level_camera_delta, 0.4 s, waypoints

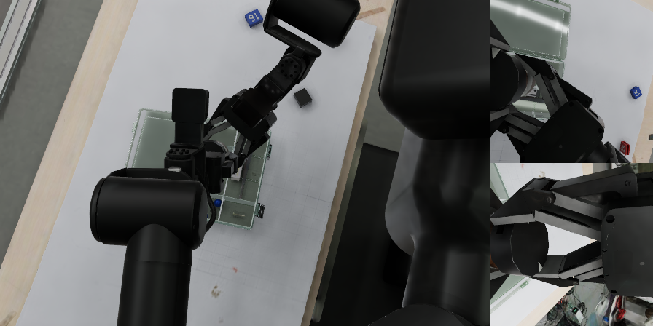R -53 951 236, -62 55 -56, -73 -16 66, 50. L -59 919 221, 12 91 40, 99 -10 -8, 59. Camera 1103, 0 97 23, 100 0 0

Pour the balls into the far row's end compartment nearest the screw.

R500500500500500500480 L500503501500505501481
